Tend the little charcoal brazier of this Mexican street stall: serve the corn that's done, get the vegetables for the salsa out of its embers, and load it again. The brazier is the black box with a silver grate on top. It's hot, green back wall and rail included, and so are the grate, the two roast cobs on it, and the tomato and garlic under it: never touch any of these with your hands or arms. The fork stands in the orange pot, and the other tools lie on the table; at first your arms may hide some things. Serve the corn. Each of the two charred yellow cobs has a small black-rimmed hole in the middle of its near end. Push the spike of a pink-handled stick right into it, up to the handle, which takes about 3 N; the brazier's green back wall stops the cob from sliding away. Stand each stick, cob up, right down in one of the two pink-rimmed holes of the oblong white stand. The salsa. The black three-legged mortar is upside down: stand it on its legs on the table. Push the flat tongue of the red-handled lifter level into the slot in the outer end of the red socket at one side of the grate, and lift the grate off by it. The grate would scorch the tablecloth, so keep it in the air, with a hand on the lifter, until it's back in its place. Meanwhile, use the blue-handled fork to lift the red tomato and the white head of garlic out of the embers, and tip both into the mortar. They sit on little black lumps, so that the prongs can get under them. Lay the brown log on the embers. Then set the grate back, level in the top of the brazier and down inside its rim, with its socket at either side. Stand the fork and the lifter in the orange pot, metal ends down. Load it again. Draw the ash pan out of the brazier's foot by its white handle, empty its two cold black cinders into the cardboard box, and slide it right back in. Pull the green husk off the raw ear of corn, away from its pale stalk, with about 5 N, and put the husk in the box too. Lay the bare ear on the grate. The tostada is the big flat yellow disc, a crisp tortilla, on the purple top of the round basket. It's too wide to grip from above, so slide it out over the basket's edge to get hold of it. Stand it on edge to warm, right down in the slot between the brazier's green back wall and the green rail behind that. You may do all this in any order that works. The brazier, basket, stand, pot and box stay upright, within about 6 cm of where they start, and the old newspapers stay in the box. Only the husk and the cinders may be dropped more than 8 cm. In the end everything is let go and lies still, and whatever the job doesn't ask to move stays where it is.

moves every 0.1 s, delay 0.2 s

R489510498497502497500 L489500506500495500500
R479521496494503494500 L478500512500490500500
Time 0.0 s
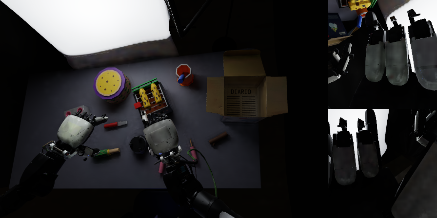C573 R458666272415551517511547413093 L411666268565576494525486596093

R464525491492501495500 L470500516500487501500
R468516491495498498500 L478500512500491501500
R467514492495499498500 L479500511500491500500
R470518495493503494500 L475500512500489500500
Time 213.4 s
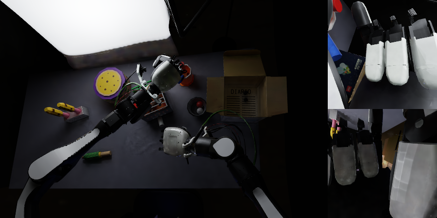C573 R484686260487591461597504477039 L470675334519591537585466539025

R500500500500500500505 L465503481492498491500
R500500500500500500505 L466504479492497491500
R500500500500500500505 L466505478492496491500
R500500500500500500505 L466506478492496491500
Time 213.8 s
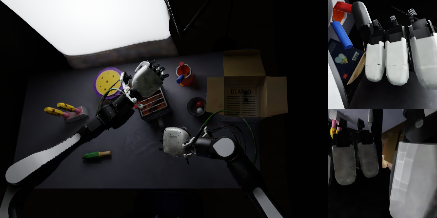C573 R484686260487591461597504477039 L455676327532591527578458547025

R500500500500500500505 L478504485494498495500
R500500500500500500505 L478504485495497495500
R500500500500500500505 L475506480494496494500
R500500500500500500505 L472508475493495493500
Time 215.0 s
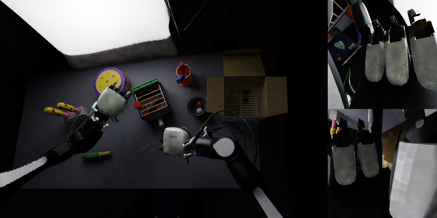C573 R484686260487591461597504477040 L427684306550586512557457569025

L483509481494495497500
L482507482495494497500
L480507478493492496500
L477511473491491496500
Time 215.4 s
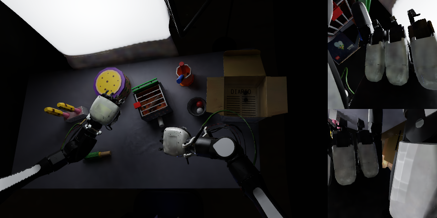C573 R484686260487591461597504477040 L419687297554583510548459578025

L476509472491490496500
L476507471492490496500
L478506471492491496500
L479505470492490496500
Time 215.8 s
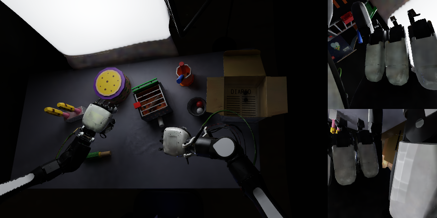C573 R484686260487591461597504477040 L411691288558581508535466587025

L479504469492489497500
L481504471493490497500
L482505471492490497500
L481506469491489497500
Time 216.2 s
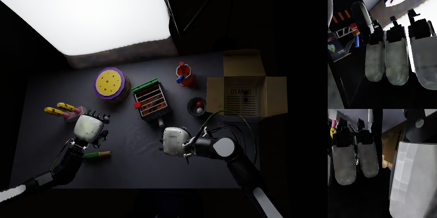C573 R484686260487591461597504477040 L404693278561579508522473594025

L484505472492490498500
L485508473492490498500
L485510474492489498500
L485511475493490499500
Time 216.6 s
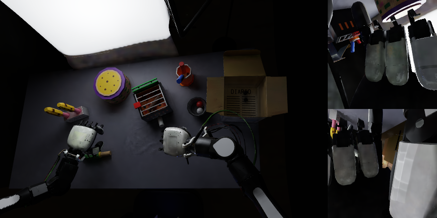C573 R484686260487591461597504477040 L398695267563577508508483598025

L492506485496495499500
L493505488497496500500
L493505489497495500500
L492506488496495500500
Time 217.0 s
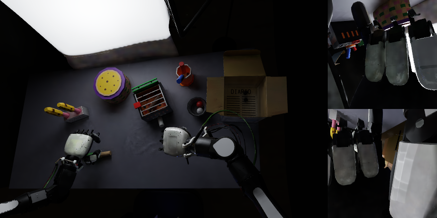C573 R484686260487591461597504477040 L393699258564576509495492600025

L494506490496496500500
L495504492497496500500
L496503493498497500500
L496504493498498500500
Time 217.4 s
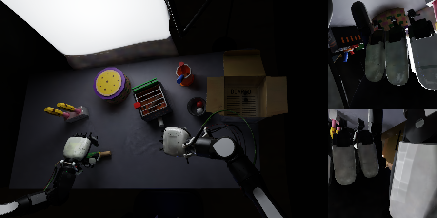C573 R484686260487591461597504477040 L390701254564576510489496599025

L496504494498497500500
L495504494498497500500
L498502496
L499501497
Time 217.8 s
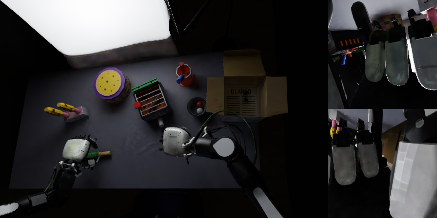C573 R484686260487591461597504477040 L389702252564576510485499599025

hold
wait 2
L510505499
L521510498
L520508498
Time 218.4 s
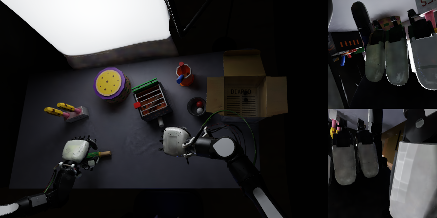C573 R484686260487591461597504477040 L388702251563577511484499599025

L519508498
L514508500
L510511502
L507514500
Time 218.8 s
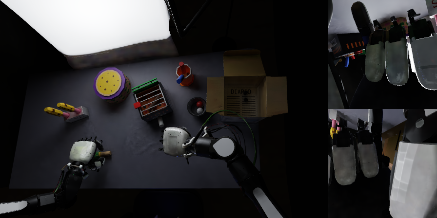C573 R484686260487591461597504477040 L395705250563577510484500599025

L502513501
L500511501
L500509500
L500508500
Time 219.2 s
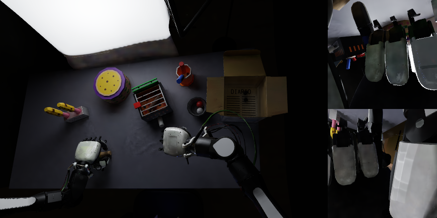C573 R484686260487591461597504477040 L397710251564577510484500599025

L499507501
L500507501
L499507501
L500505500
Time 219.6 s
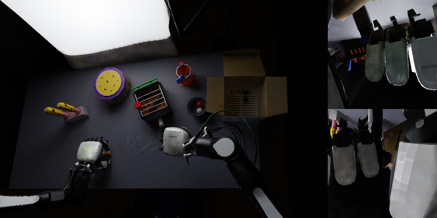C573 R484686260487591461597504477040 L397713251564577510484500599025

L500502501
L499502501
L500502501
L500502501
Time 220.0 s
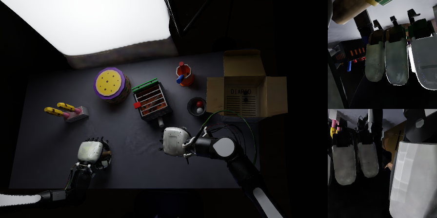C573 R484686260487591461597504477040 L397713251563577511484499599025

L500502501
hold
L499502501
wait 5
L500502501500500500473
L500502501500500500473
L499502501500500500483
L499501500500500500487
L499501500500500500487
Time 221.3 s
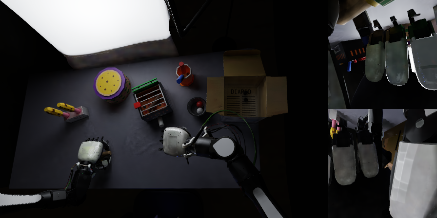C573 R484686260487591461597504477040 L397714251563576511484499599017

L499501500500500500487
R497496501497507503500 L501486501501501500490
R493493503495514507500 L503472501502503500490
R493492505494516508500 L512467503506509499490
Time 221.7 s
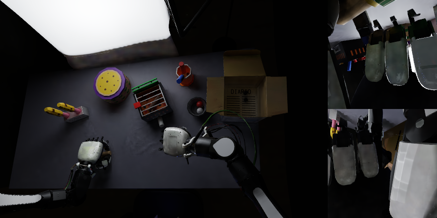C573 R483686260486591461597505476040 L397714251564576511485499599017

R496493504493516507500 L519470506511514499490
R496494505493517507500 L523478504511516498490
R496494506493517507500 L525482503511516497490
R496496507493516506500 L524487503510517498490
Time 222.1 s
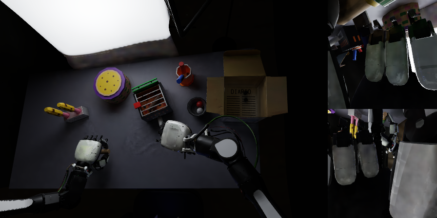C573 R480682262466584457588512455040 L401704253565575509497490599017

R495495509493516507500 L524490504511517498490
R494495511492516507500 L523494504511517497490
R494496511492516507500 L522496504510517497490
R494494514493516507500 L520496503510518498490
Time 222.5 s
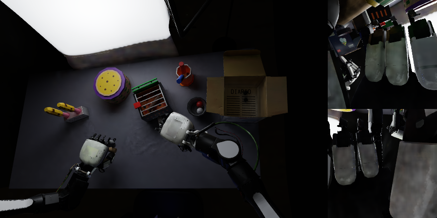C573 R477680265450576458576515437040 L410699255568573505517478596017

R494494514493515508500 L518495503510518498490
R493491516493516509500 L517495501510517498490
R494491517493515508500 L516493501511517498490
R496489519493515508500 L517491501511517498490
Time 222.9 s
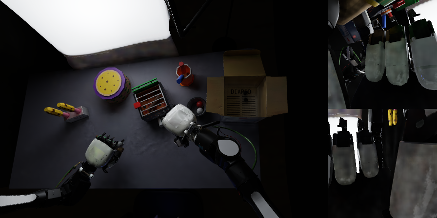C573 R475678270433565463557514419040 L418698256572570496539465585017

R496487520493515509500 L517489501512517498490
R498486521493516510500 L517489501512516497490
R499486521493515510500 L518488501512516496490
R500488520492514510500 L518488501512517496490
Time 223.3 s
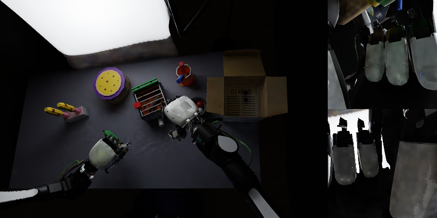C573 R473673278417550474535509407040 L425696256571570488558452566017

R500488520491514510500 L517489500512517497490
R500489518490513509500 L516490499512517497490
R499490516490513510500 L517490498511517496490
R497492514488512510500 L517490498512517496490
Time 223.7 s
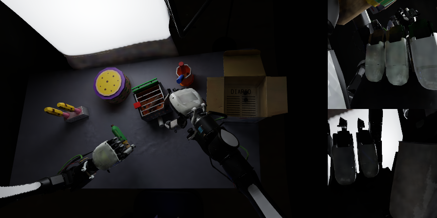C573 R473668285407535486515500401040 L432693255570569482569442544017

R496494513487511509500 L516489498512517497490
R494496510487509509500 L517488497512517497490
R492497509486508509500 L517487497512517497490
R490499506485507509500 L520488498511517497490
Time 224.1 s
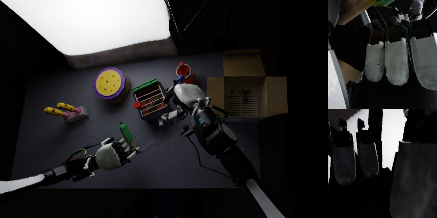C573 R472665290402520497499483401040 L438691254566571475575436518017

R489499505485506509500 L521488500512517497490
R488500503484506509500 L525488504512517497490
R489500503484505508500 L528488506512517498490
R490501501485504507500 L529489510512515499490
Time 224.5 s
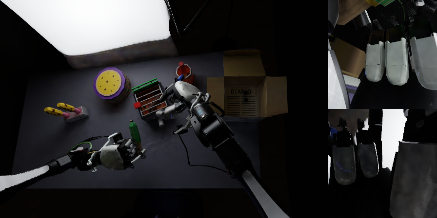C573 R468664292400507504493462408040 L445688254561573470575434491017

R491501501488503505500 L526490511511512500490
R493501500490502504500 L522491510509509500490
R495500500493501503500 L516492506506506500490
R495501500490502504500 L508495502503503499490
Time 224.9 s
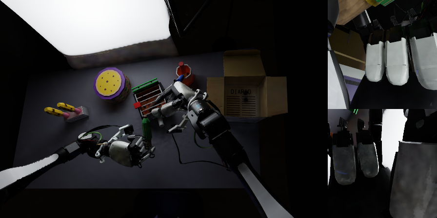C573 R464665292400499509493444418040 L454685257555578470572438469017

R493501498485503506500 L503496499
R492502497483503506500 L501497498
R492502497485502504500 L501497497
R494502498489501503500 L501497497
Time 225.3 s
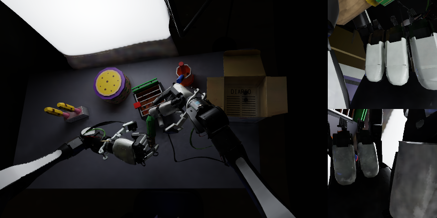C573 R462665291401494513495430429040 L457684259553580471571440464017

R494501497489500503500 L501496497
R494501496489500504500 L501497497
R494501496488501503500 L500498499
R497501498492501502500
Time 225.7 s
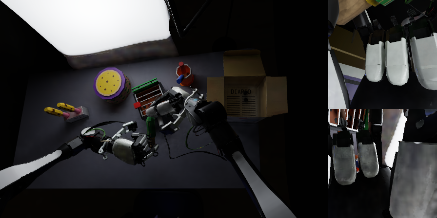C573 R460665290402492516497420441040 L457684259553579471571439464017

R499501499497500500500
hold
hold
hold
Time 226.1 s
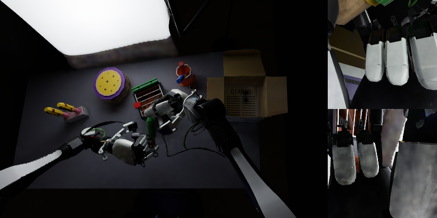C573 R458665289402491517499413450040 L457684259554579471570439463017

hold
R498503491
R496506483500501500500
R496506479
R499508480
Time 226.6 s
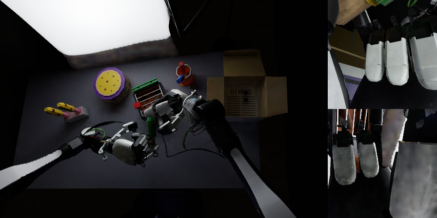C573 R458665288402491518499414449040 L457684259554579471570439463017

R501507486
R502507489
R502506490
R501506490
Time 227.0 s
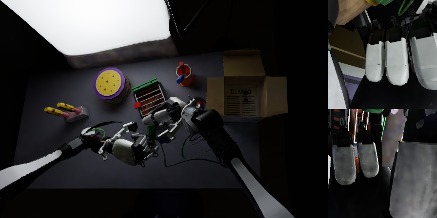C573 R457667282402490519499414449040 L457684258553579471570439463017

R500506490
R500506489
R500506490
R500505492
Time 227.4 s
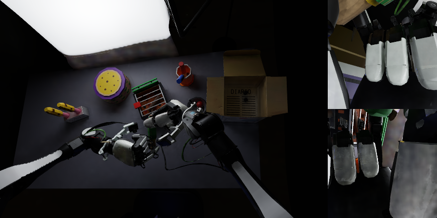C573 R457669280402490519499414449040 L458683257554579470569438463017

R500504494
R501502497
R501501497
R501501497
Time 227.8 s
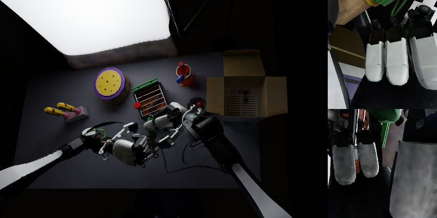C573 R457670278402490519499414449041 L458683258554579470569438463017

R501501498
hold
R500501499500500500460
R500501499500500500460
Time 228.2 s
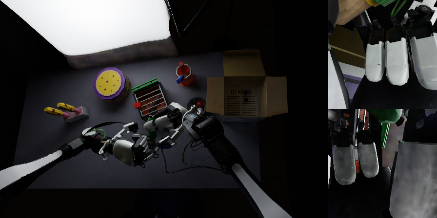C573 R457670278402490519499414449041 L458683258554579470569438463017

R500500499500500500471
R500500499500500500476 L500502501
R500500499500500500476 L500501501
R500500499500500500476
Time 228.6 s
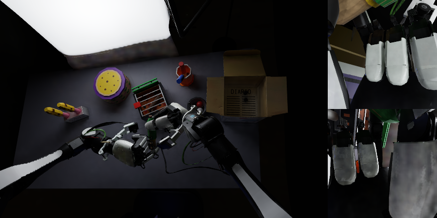C573 R457670278402490519499414449027 L458683257554578470569438462017

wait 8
R500498503
R500496507
R501494512
R501492515
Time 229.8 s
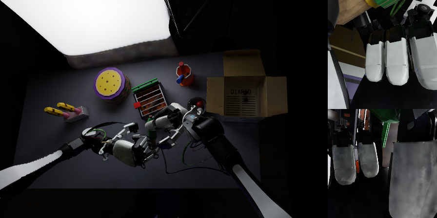C573 R457670278402491519499414449027 L458683257554579470569438463017

R501489519 L499501499
R502486524 L499502497
R503483530501503501490 L500503496
R503479535502504502490 L500504494
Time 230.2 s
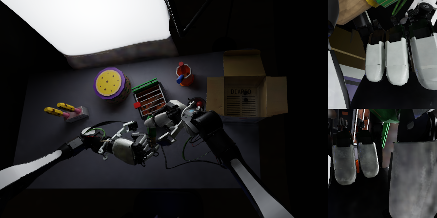C573 R457669280401493515498413451027 L458682259556578472569438464017

R503473542503505504490 L500504492499503501490
R503468549504506505490 L501506491498503502490
R502476537504505504490 L502502495
R500483524504505504490 L502500496
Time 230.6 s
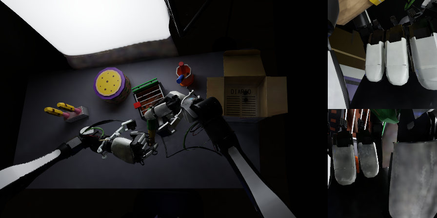C573 R458666288401496514497412452027 L457682260555579473570439464017

R500492512503503502490 L504494499
R500497505 L504490504501499496490
R499498505 L502492504
R500498505 L501496502
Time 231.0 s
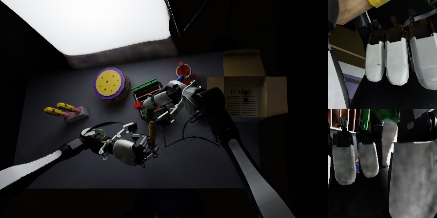C573 R458660295402492518498413450027 L457685258552580470571440464017

R500499503 L500498501
R500499503
R500499502
hold
